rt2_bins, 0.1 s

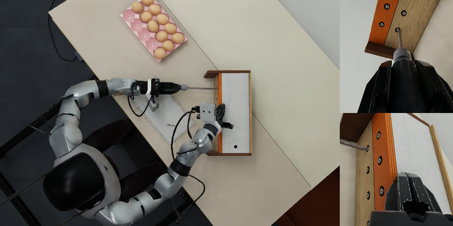R 475 -53 130, 79 35 -50, 60 -57 56, 0. L 382 94 70, 81 -58 -7, -25 -24 -94, 26. Camera 288 -3 1221, 2 3 -100, 83 -56 0

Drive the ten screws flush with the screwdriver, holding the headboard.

0 128 128 128 128 127 128 255 128 129 128 134 124 127 255
